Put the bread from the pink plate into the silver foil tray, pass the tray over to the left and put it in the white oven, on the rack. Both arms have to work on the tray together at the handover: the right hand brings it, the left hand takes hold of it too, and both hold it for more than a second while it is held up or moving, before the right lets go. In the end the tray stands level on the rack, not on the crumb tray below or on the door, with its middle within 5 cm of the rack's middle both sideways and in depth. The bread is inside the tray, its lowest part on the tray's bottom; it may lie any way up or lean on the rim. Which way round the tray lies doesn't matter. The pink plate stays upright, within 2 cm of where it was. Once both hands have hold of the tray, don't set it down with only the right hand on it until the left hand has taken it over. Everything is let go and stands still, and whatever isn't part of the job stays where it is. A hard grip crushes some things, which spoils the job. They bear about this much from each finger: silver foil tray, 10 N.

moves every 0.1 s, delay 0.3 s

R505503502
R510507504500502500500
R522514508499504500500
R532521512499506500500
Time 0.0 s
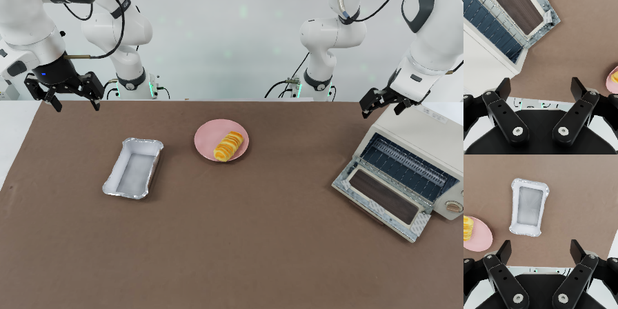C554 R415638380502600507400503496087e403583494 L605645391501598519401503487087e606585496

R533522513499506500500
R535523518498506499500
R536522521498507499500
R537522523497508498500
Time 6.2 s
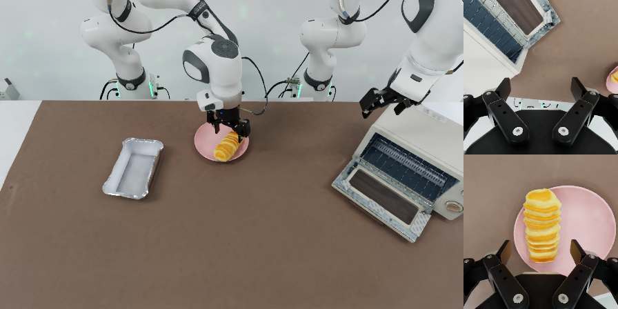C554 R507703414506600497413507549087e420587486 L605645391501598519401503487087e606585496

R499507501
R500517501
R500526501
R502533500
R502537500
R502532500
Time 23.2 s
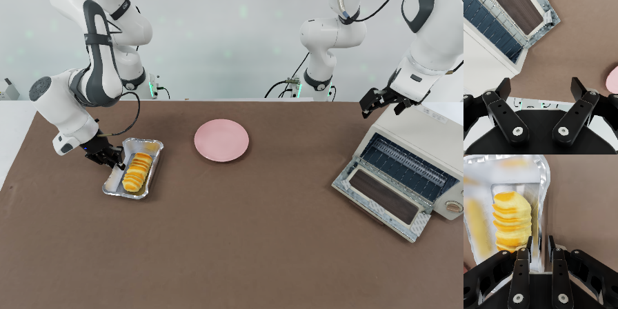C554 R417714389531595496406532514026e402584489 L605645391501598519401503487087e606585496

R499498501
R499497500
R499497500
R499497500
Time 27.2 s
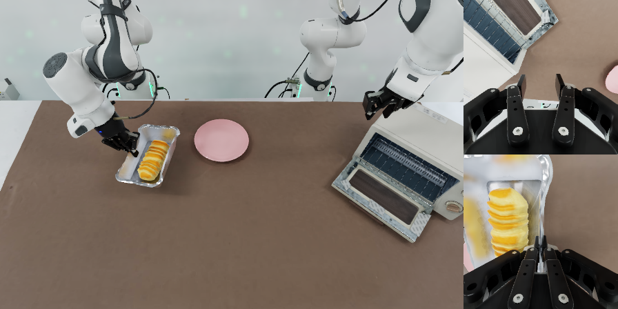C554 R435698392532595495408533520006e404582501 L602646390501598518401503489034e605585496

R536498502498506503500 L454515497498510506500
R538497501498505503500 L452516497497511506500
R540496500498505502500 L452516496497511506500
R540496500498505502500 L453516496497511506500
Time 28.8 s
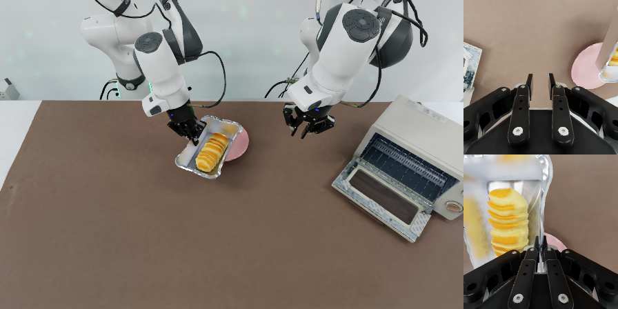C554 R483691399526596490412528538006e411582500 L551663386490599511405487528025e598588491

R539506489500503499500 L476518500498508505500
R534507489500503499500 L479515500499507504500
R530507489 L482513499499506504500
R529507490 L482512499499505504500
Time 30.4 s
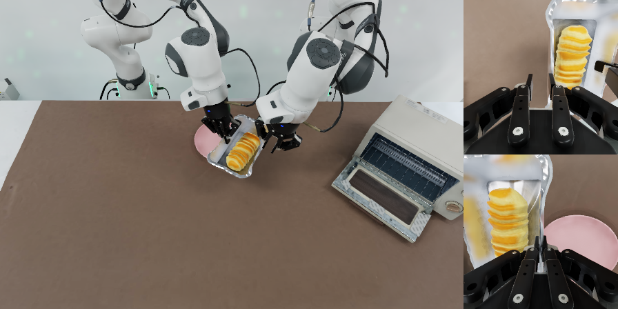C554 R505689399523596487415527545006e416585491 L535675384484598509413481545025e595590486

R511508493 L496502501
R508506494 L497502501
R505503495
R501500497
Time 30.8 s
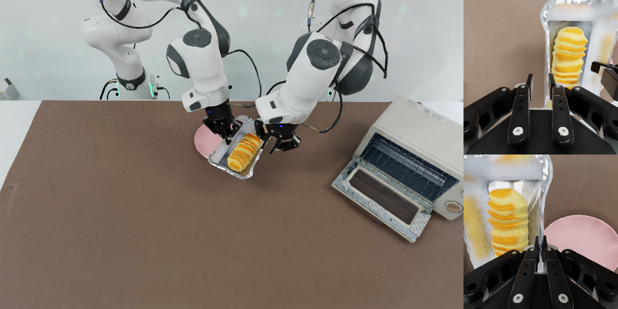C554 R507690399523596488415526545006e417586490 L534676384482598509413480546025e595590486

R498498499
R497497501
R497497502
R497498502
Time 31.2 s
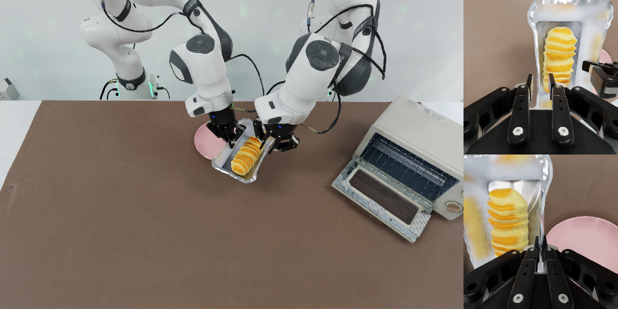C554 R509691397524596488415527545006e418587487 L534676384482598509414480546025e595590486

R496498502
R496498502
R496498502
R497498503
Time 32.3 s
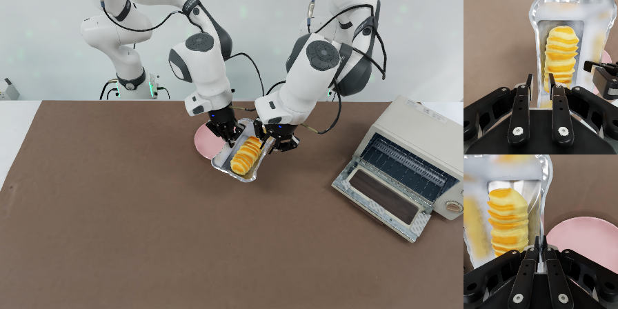C554 R508690397524596487415527545006e417586488 L534676384482598509414480546025e595590486

hold
hold
hold
L500503501499500499500
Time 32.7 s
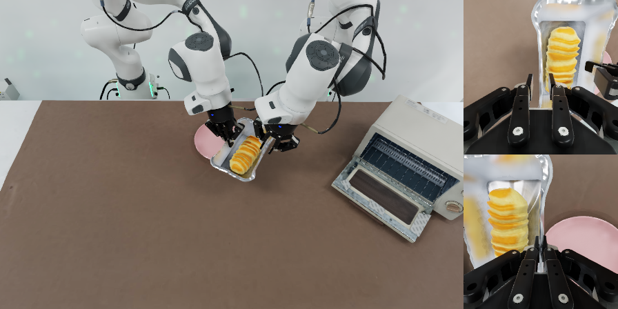C554 R508691398524596487415527545006e417586488 L534676384482598509414480546025e595590486

L499507501498500498500
L497516502497500498500
L497523503496500497500
L500522503497500497500
L502522503498500496500
L503519502498499496500
L503517500498499496500
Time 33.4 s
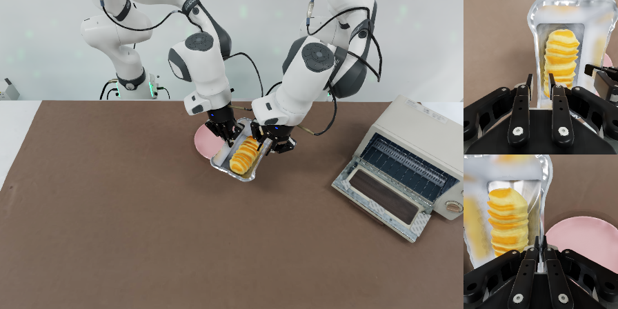C554 R508691398524596487415527545006e417586488 L531680385481598507414480547025e594590486

L503516499498499497500
L503515499499499497500
L503514499499499497500
L502515499499499497500
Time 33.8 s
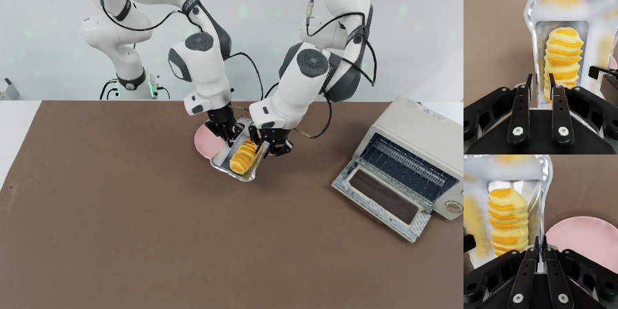C554 R508691398524596487415527545006e417586488 L531684385482598506414481547025e594590486

L501515498499499497500
L501513498499499497500
L501511497499499497500
L501508497499499497500
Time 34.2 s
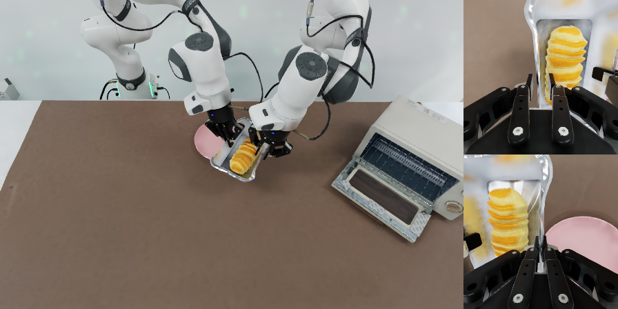C554 R508691398524596487415527545006e417586488 L531687386482598506414481547025e594590486

L501507496499499497500
L501507496499499497500
L501507496499499497500
L501507497
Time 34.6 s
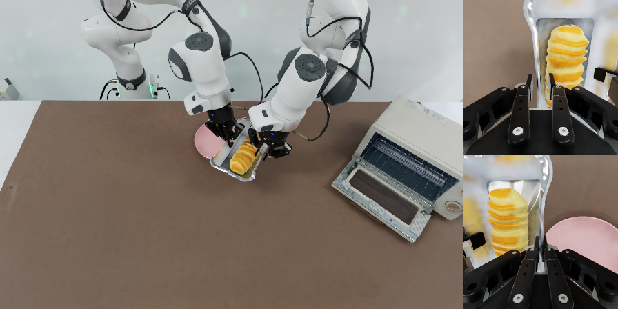C554 R508691398524596487415527545006e417586488 L531687386482598506414481547025e594590486

L500505498
L499503499
hold
hold
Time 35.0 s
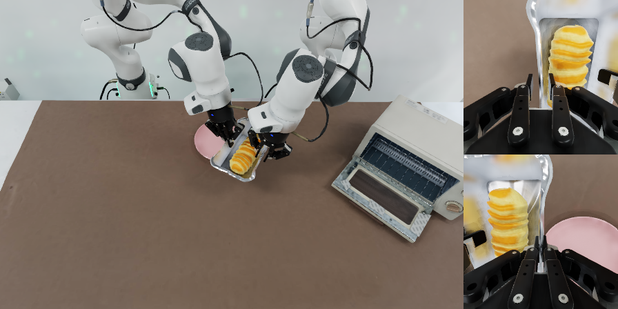C554 R508691398524596487415527545006e417586488 L532689385484599505413484547025e594590485

L499498500
L500498499
L500498499
L501498499
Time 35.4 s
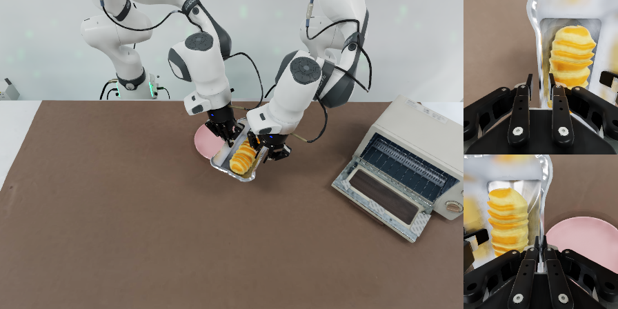C554 R508691398524596487415527545006e417586488 L531690385484599505413484546025e594591485

L501498499
L501498499
hold
hold
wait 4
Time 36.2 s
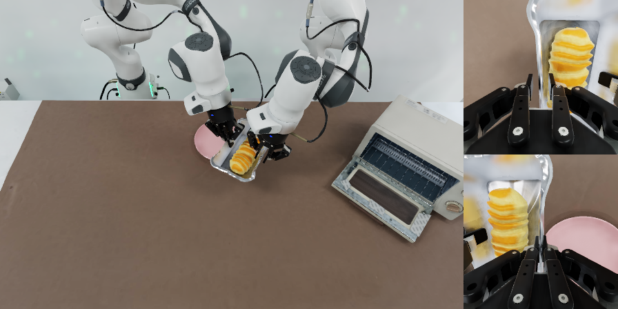C554 R508691398524596487415527545006e417586488 L531689385484599504413484546025e594591485

hold
L500500501501501500480
L500500501501501500480
L500500501501501500481
hold
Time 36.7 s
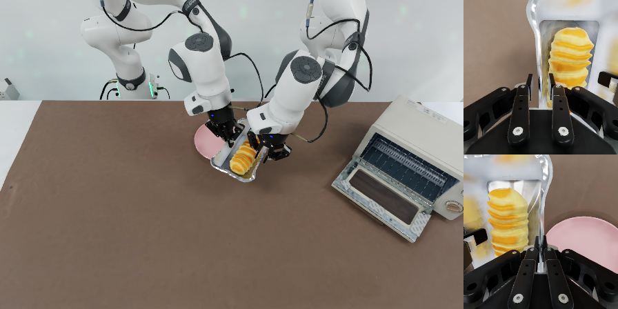C554 R508691397524596487415527545006e417586488 L531689385484599504413484546025e594591485

hold
hold
hold
hold
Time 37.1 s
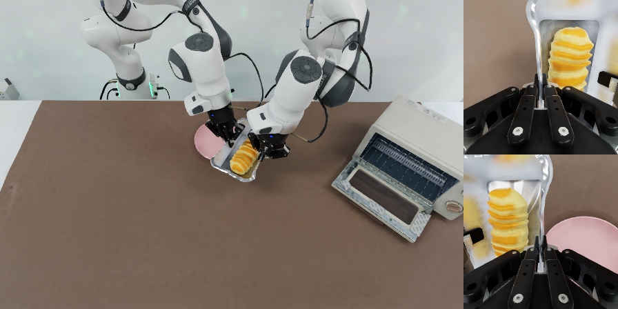C554 R508691398524596487415527545006e417586488 L532689385484599505413484546006e594591485

hold
hold
hold
hold
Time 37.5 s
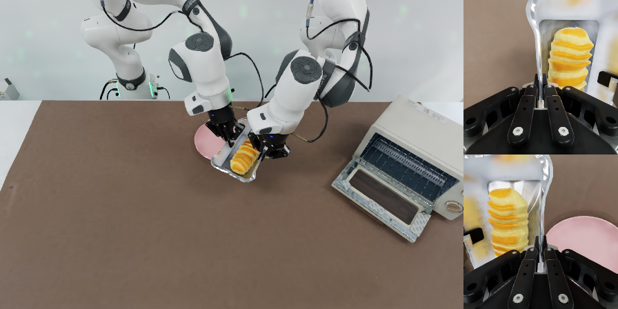C554 R508691398524596487415527545006e417586488 L532689385484599505413484546006e594591485

hold
hold
hold
hold
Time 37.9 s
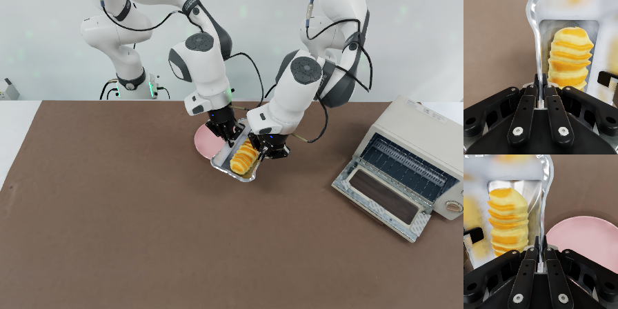C554 R508691398524596487415527545006e417586488 L531689385484599505413484547006e594591485

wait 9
R500500500500501500520
R500500500500501500520
R500500500500501500519
R500500501500501500507
hold
hold
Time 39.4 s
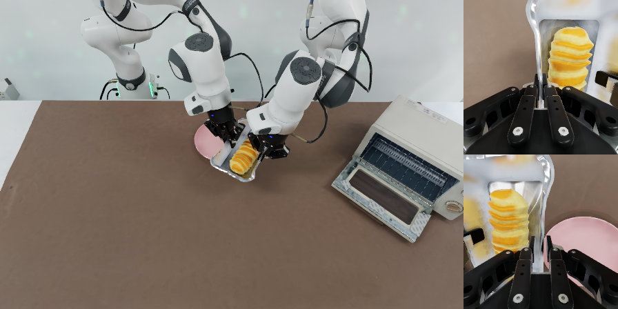C554 R508691397524596487415527545026e417586488 L531689385484599505413484547006e594591484

hold
hold
hold
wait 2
R499496501
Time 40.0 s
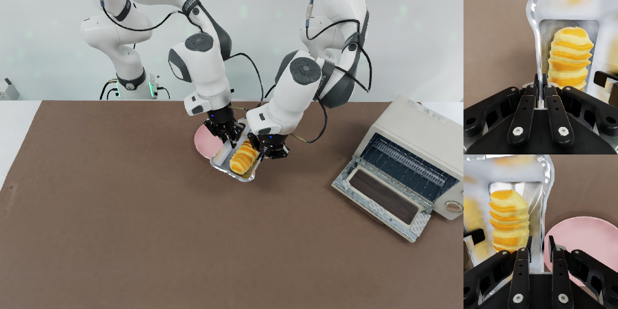C554 R508691397524596487415527546026e417586488 L531689385484599505413484547006e594591484

R498492501
R495482502
R493472504
R489460506
R485452508
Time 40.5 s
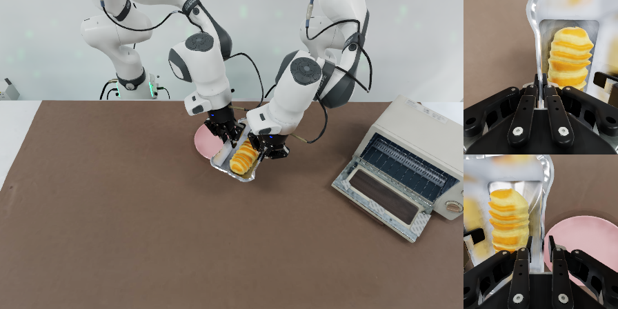C554 R508691398524596487416527546026e417586489 L531689385484599506413484547006e594591484

R482447508 L504499498500501500500
R480445509 L506499496500503500500
R483455507 L507499496500503500500
R483456507 L513499492500507500500
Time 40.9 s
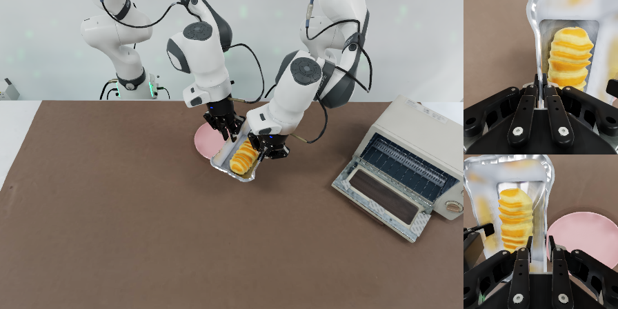C554 R507680399524596487416528547026e416585493 L531689385484599506413484547006e594591484

R483456507 L519500489500511499500
R485463506 L518500490501511499500
R486468505 L525500485502514499500
R488474504 L530501480502518499500
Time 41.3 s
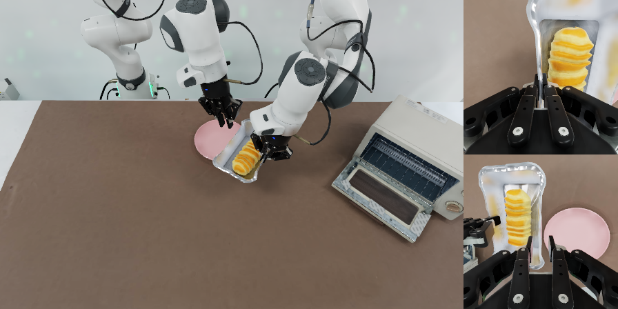C554 R504668401524596487416527548026e413583500 L535689383484599505416484552006e594591484

R489482504 L527503480502517499500
R491487502 L531504476502519499500
R492491502 L533504475502521499500
R493493502 L528504478502518498500
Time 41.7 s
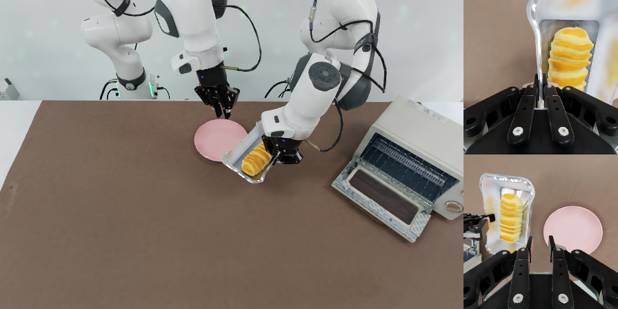C554 R502660402524596487416528548026e412582503 L543688379485599508424484563006e596592482

R493494502 L532504476501520498500
R493494502 L535504475501522497500
R493494502 L530504479501519497500
R493494501 L533503477501520496500
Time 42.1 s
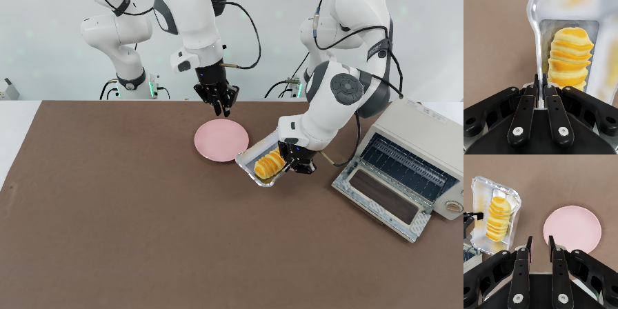C554 R502660402524596487416528547026e412582504 L552688374485598511437482576006e598594477

R495495501 L536503475501522496500
R498497501 L530503479501519497500
L533503477501520497500
L537504476501522497500
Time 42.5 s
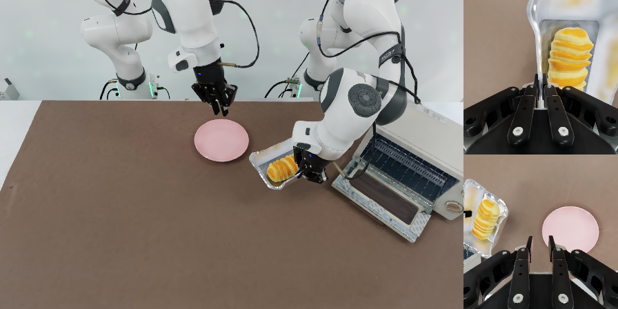C554 R500658402524596487416527546026e411582505 L562688368489598514454483587006e600597473

R501502501 L530504481501518497500
R501502500 L534503479501520497500
R501502500 L537503478502523496500
R500502500 L530503482501518496500
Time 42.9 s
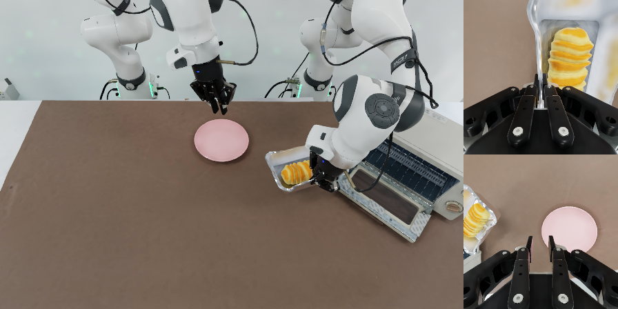C554 R500658402524596487415527546026e411582506 L571688363492598516472483594006e602600468

R500502499 L533503480501520497500
R500502499 L537504479501522497500
R500502499 L544503478502526497500
L547503476502527497500
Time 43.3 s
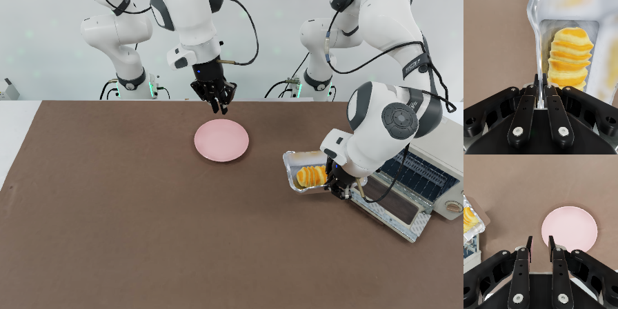C554 R500658402524596487415527546026e411582506 L580688358495598517490483598006e604604464

L548503478502528497500
L547504480501528497500
L545505486501528497500
L543504491501528497500
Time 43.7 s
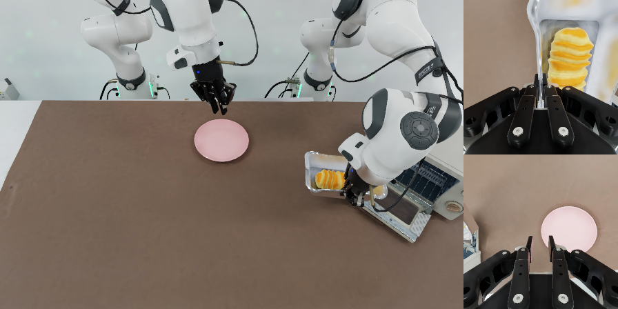C554 R499658402524596487415527546026e411582506 L592688353501598518517482597006e606607460

L531503495502520497500
L527502498501518497500
L524502499501517497500
L523503500501517497500
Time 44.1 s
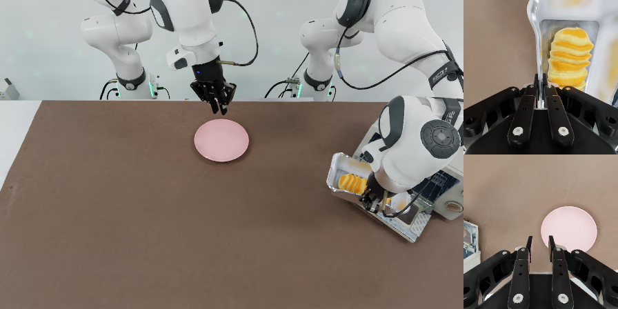C554 R499658402524596487415527546026e411582506 L605689350506598517542482589006e609610458

L519504501501513497500
L517504502501511497500
L515504503500509497500
L515504503500509497500
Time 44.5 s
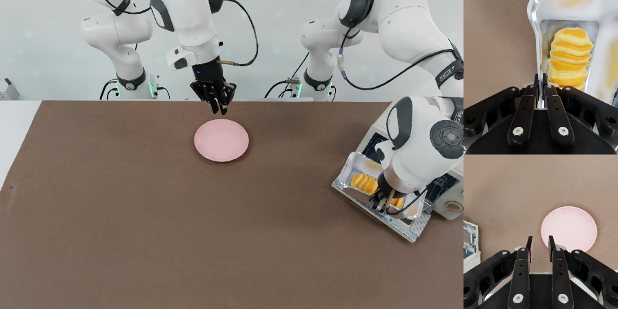C554 R499658402524596487415527546026e411582506 L611689350509598517555481582006e611610458

L515504503500509497500
L514503503499508497500
L513502503499507497500
L512501504499507497500
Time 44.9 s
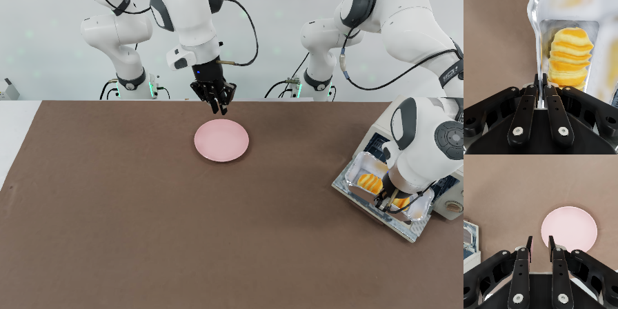C554 R500658402524596487415527546026e411582506 L614690350510598517561480577006e612610458

L510500504499506497500
L508500504499504497500
L506500504499503497500
L505500504499502496500
